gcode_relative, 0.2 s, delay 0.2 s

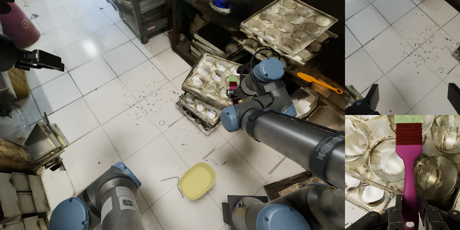R 503 -286 340, 28 -3 -96, -6 -100 1, 24. L 372 355 682, 49 2 -87, 0 -100 -2, 87. Camera 76 1 1007, 44 2 -90, 3 -100 -1

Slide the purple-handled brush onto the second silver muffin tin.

T1 G91 G1 X8.4 Y3.5 Z-0.4 A-0.5 B-0.4 C-1.9 S0.0
